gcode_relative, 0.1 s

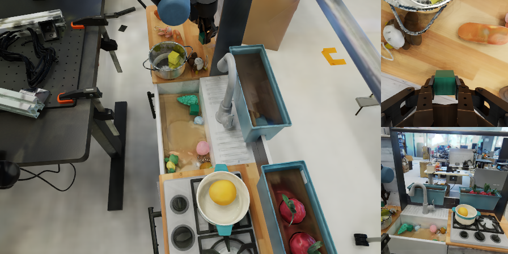R 671 191 49, 5 3 -100, -46 89 0, 27. Camera 580 -488 669, 3 46 -89, 100 -5 1

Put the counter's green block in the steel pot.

G91 G1 X0.1 Y0.0 Z0.3 A0.0 B0.0 C0.0 S0.0
